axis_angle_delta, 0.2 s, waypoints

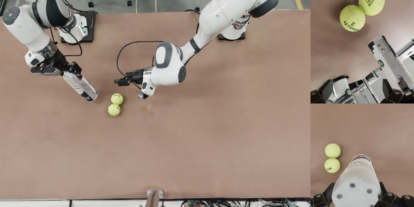R 435 -379 230, 15 19 -97, -11 -97 -20, 74. L 420 -159 188, -23 -83 -50, 70 -50 51, 85. Camera 864 34 1031, -34 -2 -94, 1 100 -2

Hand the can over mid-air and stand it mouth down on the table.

right position: 3.2 -3.6 -0.6; rotation: -0.65 0.50 0.57 7.7; gripper: 3.4
left position: 0.7 -0.3 -0.1; rotation: 0.37 -0.79 -0.50 10.8; gripper: 8.5
